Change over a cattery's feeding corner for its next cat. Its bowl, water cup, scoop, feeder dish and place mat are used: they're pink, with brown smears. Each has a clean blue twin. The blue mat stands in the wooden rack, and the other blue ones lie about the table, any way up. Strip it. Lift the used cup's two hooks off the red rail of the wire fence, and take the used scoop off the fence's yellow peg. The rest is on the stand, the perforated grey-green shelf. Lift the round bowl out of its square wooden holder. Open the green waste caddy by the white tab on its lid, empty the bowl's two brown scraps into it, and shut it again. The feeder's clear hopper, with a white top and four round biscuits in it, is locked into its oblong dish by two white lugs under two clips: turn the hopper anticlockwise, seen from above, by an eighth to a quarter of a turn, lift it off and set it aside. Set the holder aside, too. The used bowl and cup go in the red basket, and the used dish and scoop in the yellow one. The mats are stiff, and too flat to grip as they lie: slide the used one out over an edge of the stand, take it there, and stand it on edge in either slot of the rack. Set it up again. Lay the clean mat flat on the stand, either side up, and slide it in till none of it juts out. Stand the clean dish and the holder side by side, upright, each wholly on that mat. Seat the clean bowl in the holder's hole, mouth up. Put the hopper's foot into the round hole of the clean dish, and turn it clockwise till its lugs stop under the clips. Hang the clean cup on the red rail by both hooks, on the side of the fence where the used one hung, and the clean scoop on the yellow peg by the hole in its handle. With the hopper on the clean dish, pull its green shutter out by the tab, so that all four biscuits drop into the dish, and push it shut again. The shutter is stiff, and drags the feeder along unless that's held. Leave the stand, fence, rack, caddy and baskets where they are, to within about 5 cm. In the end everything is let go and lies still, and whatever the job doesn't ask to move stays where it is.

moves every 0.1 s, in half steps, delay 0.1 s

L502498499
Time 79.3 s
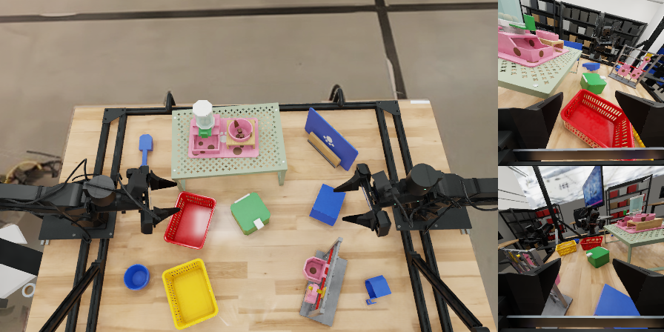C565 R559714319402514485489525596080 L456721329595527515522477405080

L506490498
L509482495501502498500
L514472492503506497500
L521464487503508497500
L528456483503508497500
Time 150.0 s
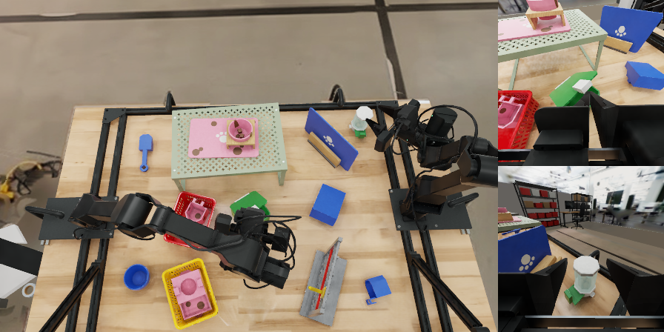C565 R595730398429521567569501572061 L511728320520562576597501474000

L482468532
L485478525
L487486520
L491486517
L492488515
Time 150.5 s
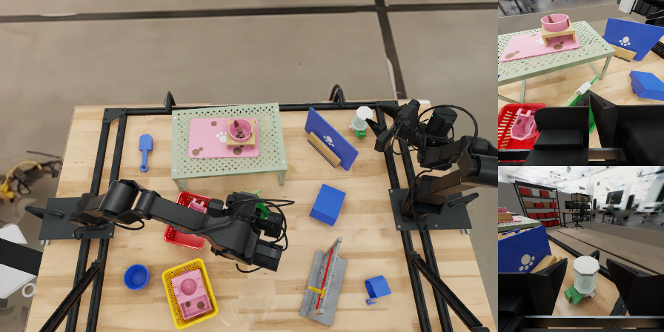C565 R595730398429521567569501572061 L507720327520562576597501474000

L492492515
L492494515
L494494514
L493494512
L495494510
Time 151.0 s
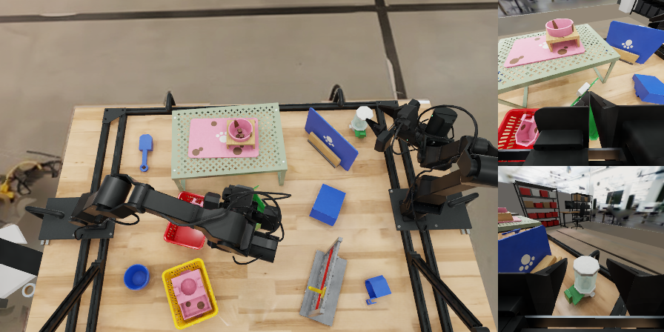C565 R595730398429521567569501572061 L505718331520562576597501474000

L495494510
L498496507
L496496507
L496498507
L496496507
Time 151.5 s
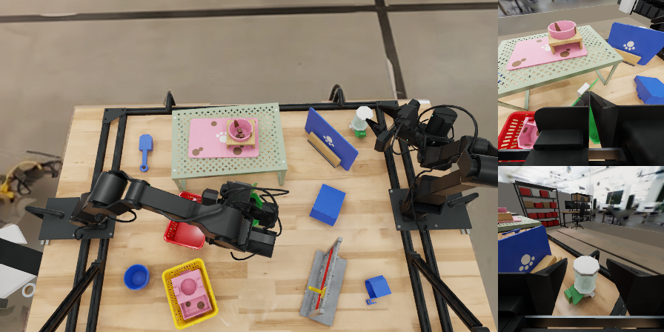C565 R595730398429521567569501572061 L503718333520562576597501474000

L497496509
L495496510501500498500
L495498510
L496498507
L500496500
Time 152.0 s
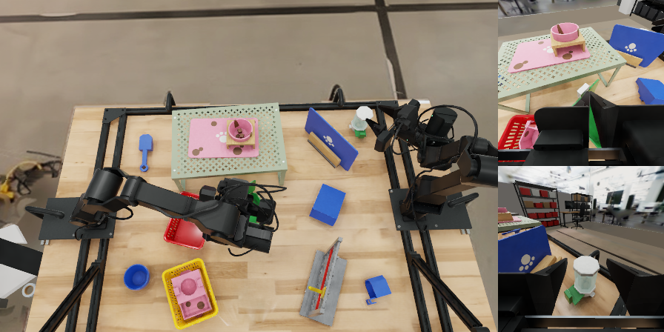C565 R595730398429521567569501572061 L502717335520561576597501474000

L503498495
L505498494
L503498497
hold
hold
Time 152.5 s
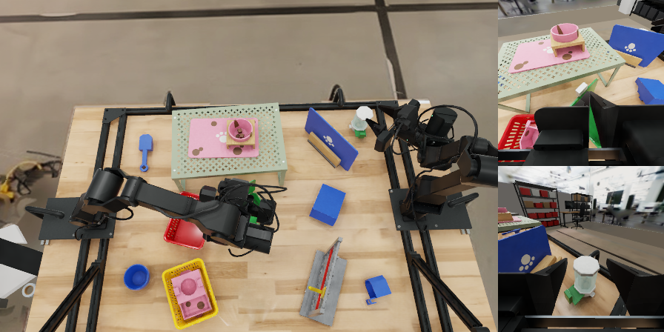C565 R595730398429521567569501572061 L502717334520561576597501474000

hold
L497484490
L494470481
L495476485
L499492496
hold
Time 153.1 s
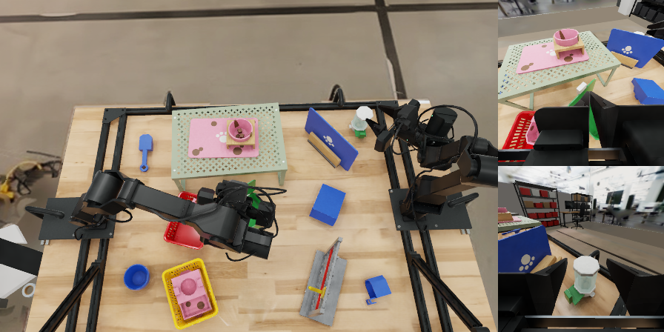C565 R595730398429521567569501572061 L502713331520561576597500474000

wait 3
L498496492498502501500
L488488474492508500500
L476478447485518498500
L462470421477528499500
L447464405470538498500
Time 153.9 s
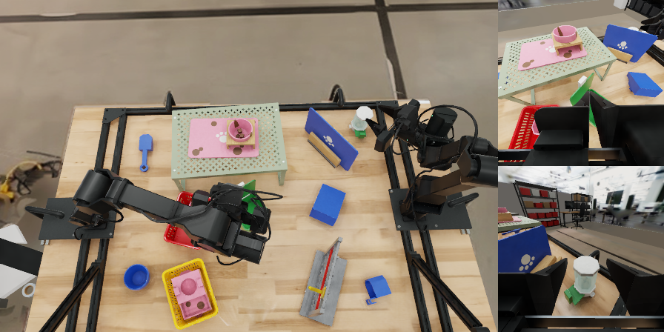C565 R595730398429521567569501572061 L499710325526566570594498467000

L430460391466546498500
L414460386464554498500
L400464388462558499500
L391468392462562499500
L384472403464566498500
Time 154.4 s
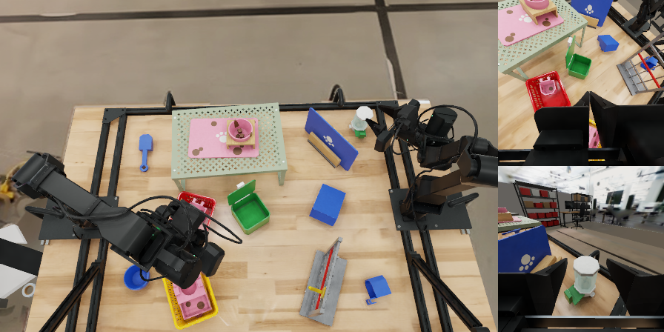C565 R595730398429521567569501572061 L479700298549582530572481433000

L383476416466566498500
L385480430470562496500
L396486445474554495500
L413492459478546496500
L434494474482536497500
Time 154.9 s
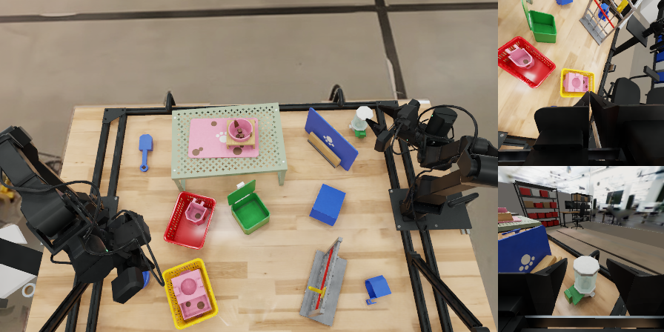C565 R595730398429521567569501572061 L451695279553582479531458415000

L460496485489522499500
L484498494496508499500
L496500499
hold
hold
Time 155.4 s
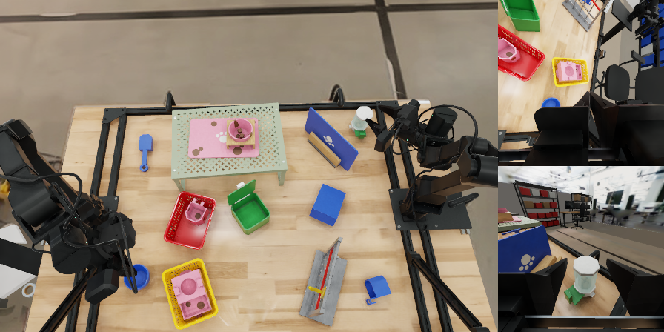C565 R595730398429521567569501572061 L444694276551580467519452414000

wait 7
R500472500500500500508
R499446498500500500508
R499414498500500500514
R499394498500500500510
R499402498500500500508
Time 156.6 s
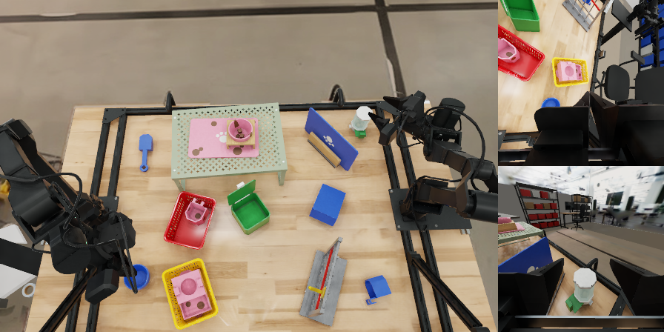C565 R595720399429521567569501572071 L444694276551580467519452414000

R499422498
R499460498
R500486500
hold
hold
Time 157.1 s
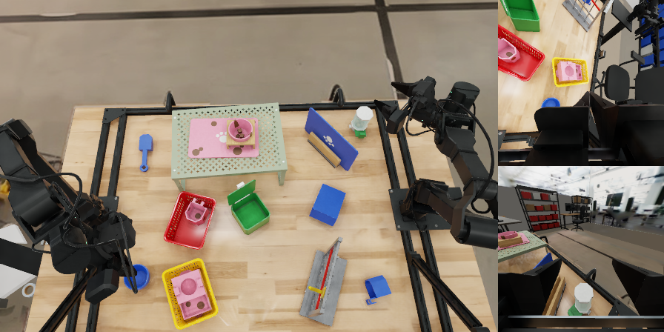C565 R595705399429521567569501572079 L444694276551580467519452414000

R498502501
R493500506
R483500513498500499500
R470500519493500498500
R459500525493500496500
R448500528493500496500
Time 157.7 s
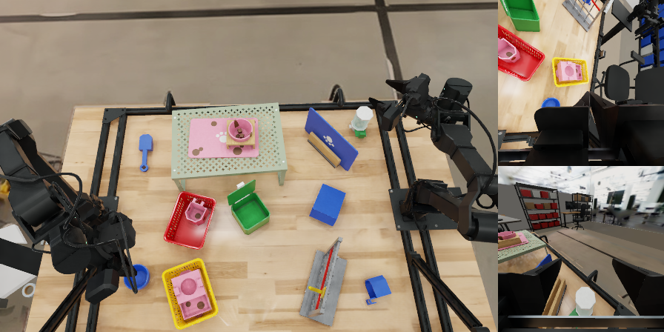C565 R591705401429524566569502573079 L444694276551580467519452414000

R438500531493500496500
R426498530493502496500
R412500526493500496500
R399500519494500495500
R390500510
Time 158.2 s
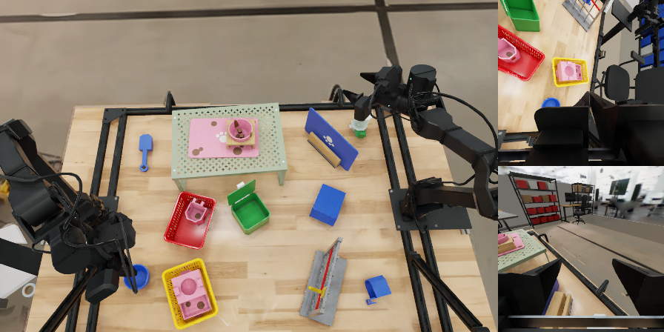C565 R572705408430532564569503573079 L444694276551580467519452414000

R380500498497502497500
R375500485
R371500472
R372504456500502500500
R377502443501504502500
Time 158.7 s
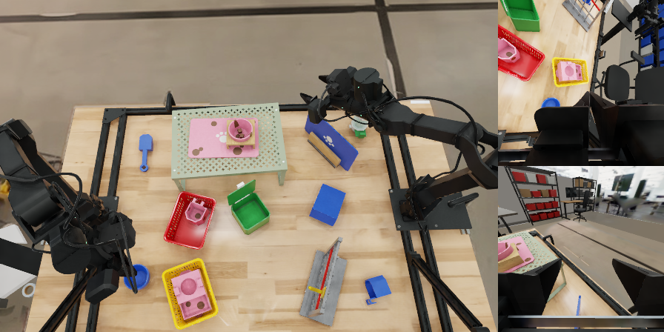C565 R542706405432535564569501572079 L444694276551580467519452414000

R381502429501504504500
R391502420502502506500
R401502412502500506500
R416504414502502506500
R431504416502502506500
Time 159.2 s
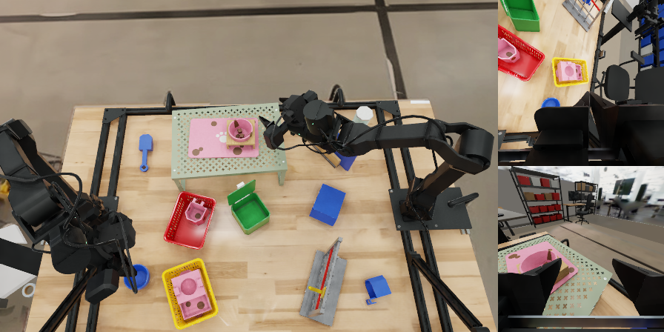C565 R514707386432532566570501572079 L444694276551580467519452414000

R446504422502500506500
R457502433
R471502452501502504500
R483500472
R495502489
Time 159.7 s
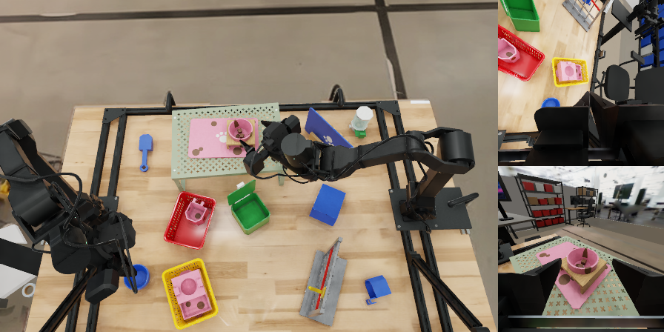C565 R503708369431528567570502571079 L444694276551580467519452414000

hold
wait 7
R500512500
R498524499
R492524507
R486518515
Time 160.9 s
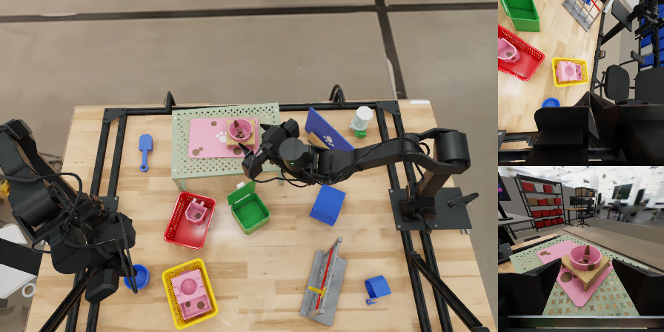C565 R502711369432527568571502571079 L444694276551580467519452414000

R486510515
R486508515
R482504518
R480504516
R480506518
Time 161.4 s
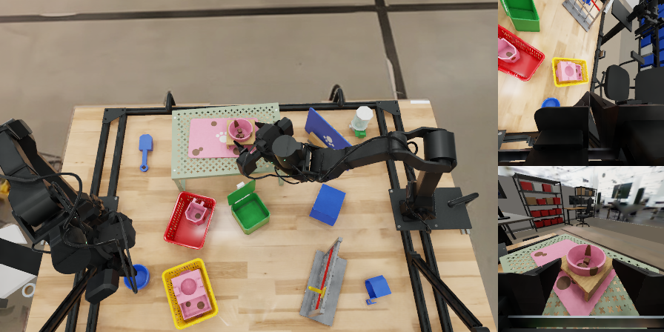C565 R498714373432528568571503570079 L444694276551580467519452414000

R480506518
R488504510502498499460
R497500503502498499460
R500500500500500500460
R500500500500500500460
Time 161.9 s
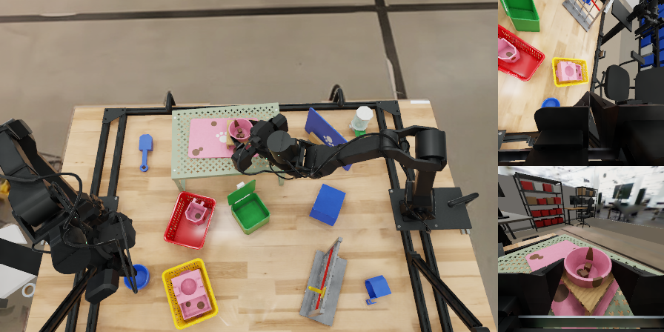C565 R496715376431527567570502571068 L444694276551580467519452414000

R500500500500500500460
R500486500
R500472500
R502448499
R504434499
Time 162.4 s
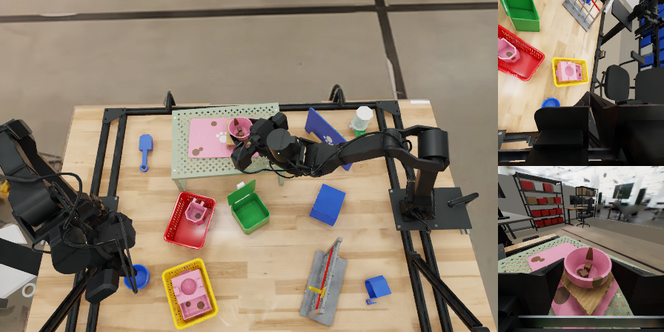C565 R495712376431528567570502571068 L444694276551580467519452414000

R519426486
R531426470
R542424458
R546422459
R548420457
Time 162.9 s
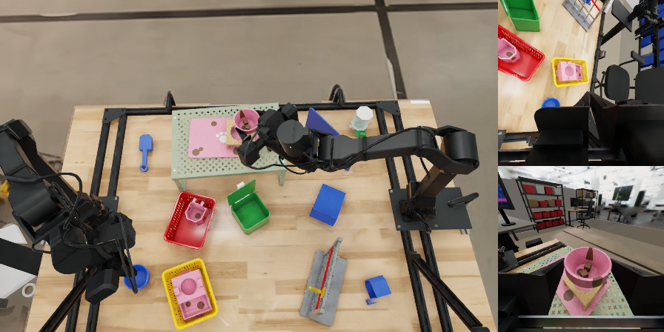C565 R501693370431527567570502571068 L444694276551580467519452414000

R546422457
R546422457
R546422457
R537436464
R529448473
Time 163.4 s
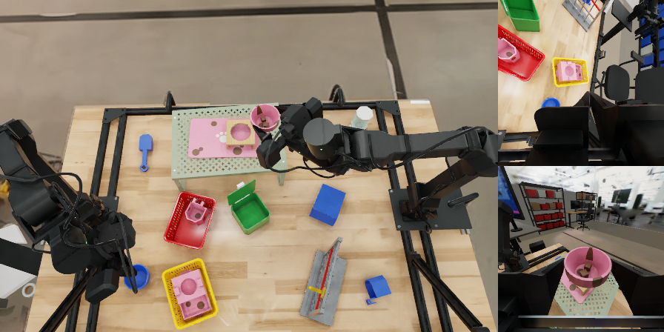C565 R512673359431527567570502571068 L444694276551580467519452414000

R517472489
R507490496
hold
hold
hold
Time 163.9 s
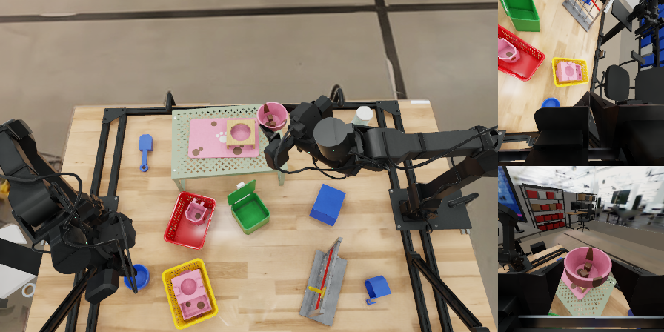C565 R515669356431527567570502571068 L444694276551580467519452414000

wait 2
R489532483504496486490
R464618442519484451490
R458708392538470411490
R479754366558460391490
R512728378560458401490
R523648422543470433490
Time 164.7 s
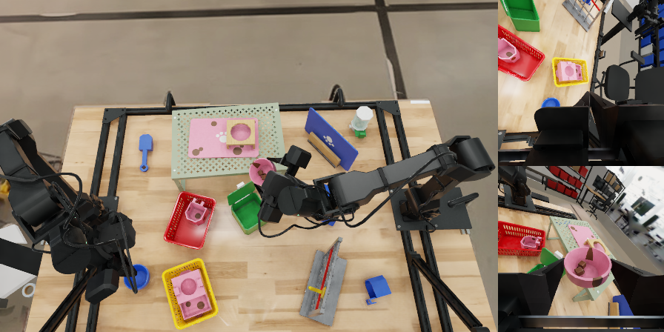C565 R512709335439547563537446576068 L444694276551580467519452414000

R514560469519486472490
R503510497503498495490
hold
hold
hold
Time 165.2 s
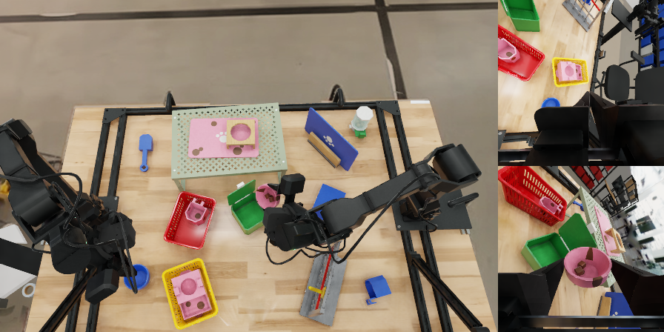C565 R516722329443551564517431570068 L444694276551580467519452414000

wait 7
R497508503
R493514506
R493520511502498499490
R491524511
R493520511
R492520509
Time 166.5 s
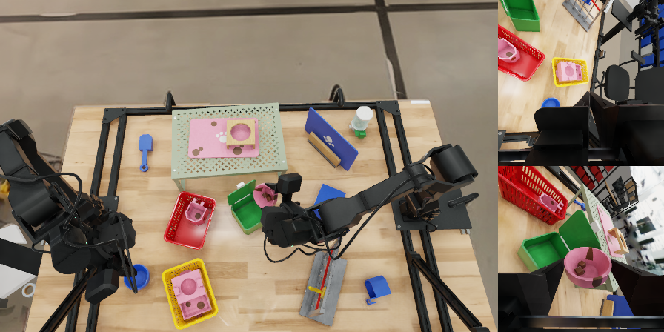C565 R514726331442551564516431570068 L444694276551580467519452414000

R491522511502498499490
R494520508
R495514504511496486490
R491512498518496476490
R488514495523494470490
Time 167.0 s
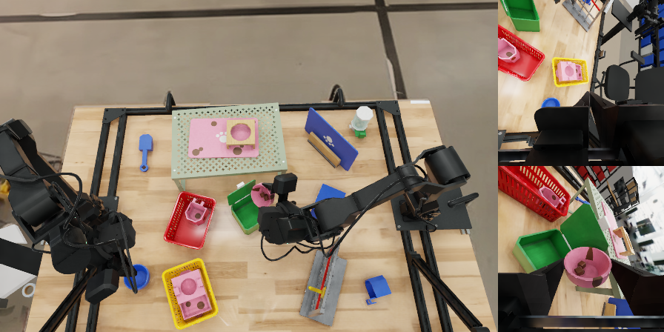C565 R512730333443551565512427568068 L444694276551580467519452414000

R490514495524492470490
R489516493524492470490
R490516495523494472490
R493512496515496481490
R494506495515496481490
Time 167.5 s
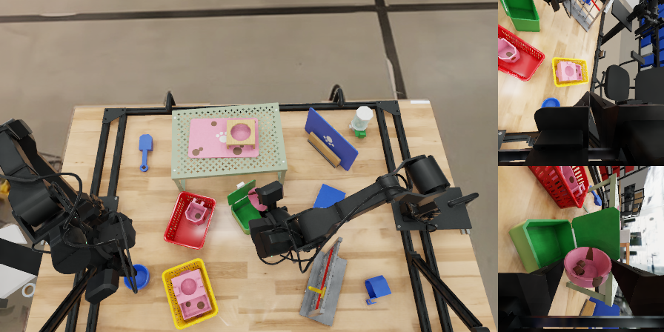C565 R511733332452551571488416552068 L444694276551580467519452414000

R494506495521494473490
R490502495524494470490
R491502492524492468490
R492498494523492470490
R492498494523494472490
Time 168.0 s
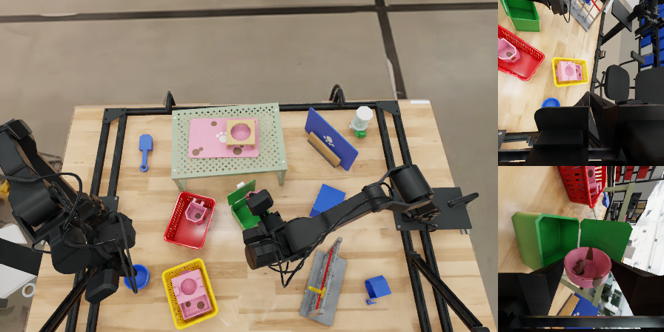C565 R509734331459548577465413536068 L444694276551580467519452414000

R494500495517496480490
R494498495515496481490
R494500495517494478490
R494498495515496481490
R496502495517496478490
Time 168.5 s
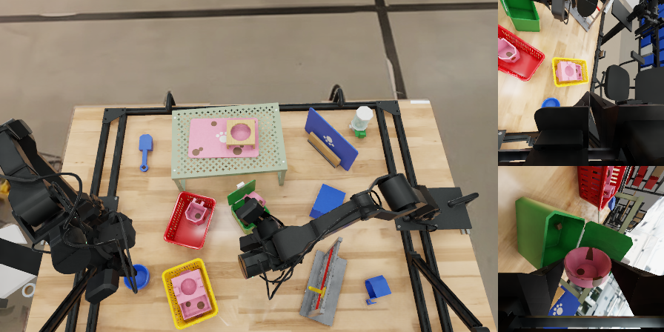C565 R508733330464544582447418521068 L444694276551580467519452414000

R494500493518494478490
R494500495515494481490
R494502495517496478490
R496502493520494475490
R496500495515496481490
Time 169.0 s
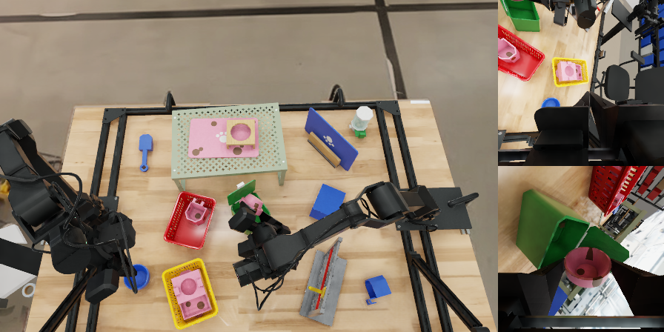C565 R507733329468538587433426507068 L444694276551580467519452414000

R497500497512496484490
R497502497514496483490
R499502496509496489490
R499502498
hold
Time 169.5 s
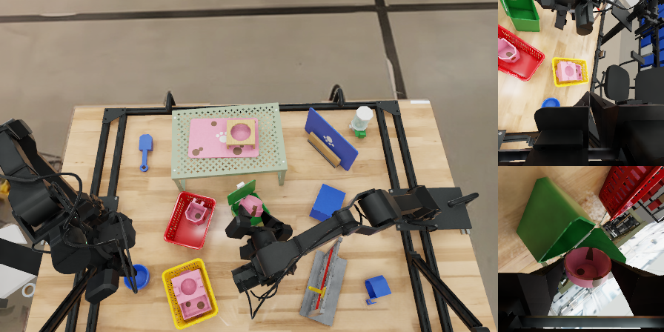C565 R506733328469533589423436497068 L444694276551580467519452414000

hold
hold
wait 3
R500498500495502504490
R499494496479504513490
R495488489459508523490
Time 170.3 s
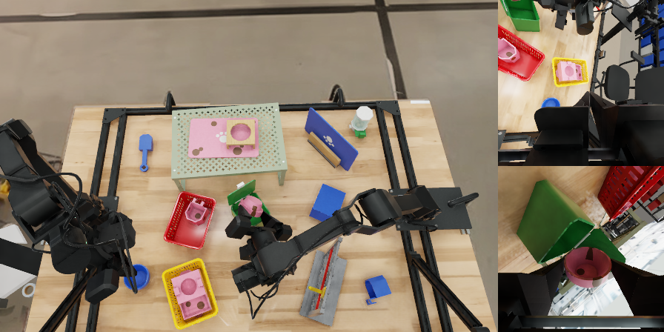C565 R506733328469534589424435498068 L444694276551580467519452414000

R489482478443508532490
R485472469434506538490
R482464461432504539490
R480458460437502535490
R485462463450498527490
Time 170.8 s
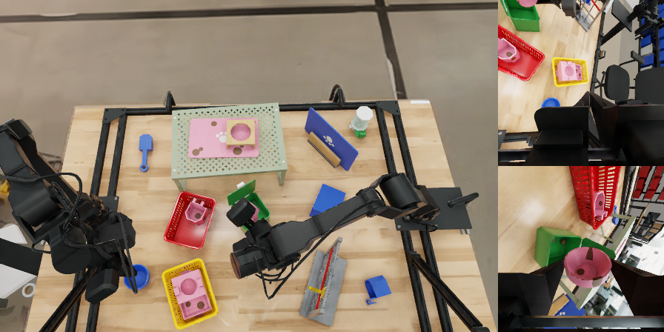C565 R503727320460565565446426541068 L444694276551580467519452414000

R488470474468498518490
R497488488488500508490
hold
hold
hold
